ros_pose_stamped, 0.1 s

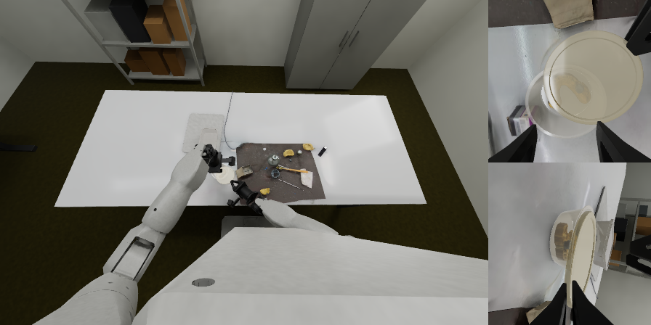R 352 126 58, 61 68 -41, 27 31 91, 5. L 420 199 106, 0 -14 -99, -100 -1 0, 49. Base. Head 0 69. Camera 159 62 893, 35 0 -94, 2 -100 0
right_pose: {position: {x: 0.3524, y: 0.1264, z: 0.0580}, orientation: {x: 0.299, y: 0.785, z: 0.506, w: 0.194}}
right_gripper: {position: 0.0048}
left_pose: {position: {x: 0.4199, y: 0.1988, z: 0.1064}, orientation: {x: 0.709, y: -0.702, z: 0.049, w: 0.049}}
left_gripper: {position: 0.0489}
base: {forward: 0.0000, left: 0.0000, turn_left: 0.000}
head: {pan: 0.000, tilt: 1.205}

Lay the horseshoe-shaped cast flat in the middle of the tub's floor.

right_pose: {position: {x: 0.3544, y: 0.1275, z: 0.0571}, orientation: {x: 0.299, y: 0.785, z: 0.506, w: 0.194}}
right_gripper: {position: 0.0030}
left_pose: {position: {x: 0.4192, y: 0.1979, z: 0.1060}, orientation: {x: 0.708, y: -0.702, z: 0.049, w: 0.049}}
left_gripper: {position: 0.0496}
